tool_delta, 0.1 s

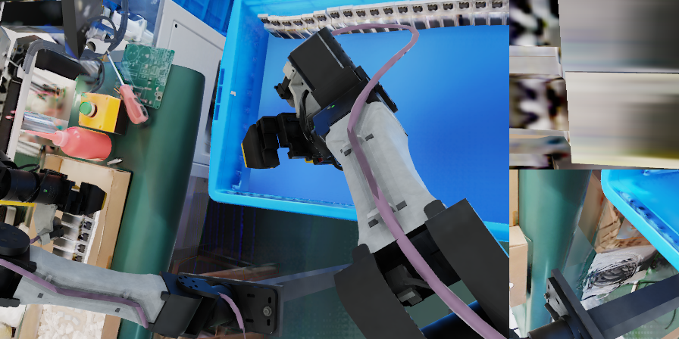R -277 606 110, -82 53 -19, 52 85 12, 94. L -758 678 78, 1 100 -3, -97 2 26, 80. Camera 882, -47 87 14, 88 47 0

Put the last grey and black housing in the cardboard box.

R500500500500500500501 L496503494498497502486
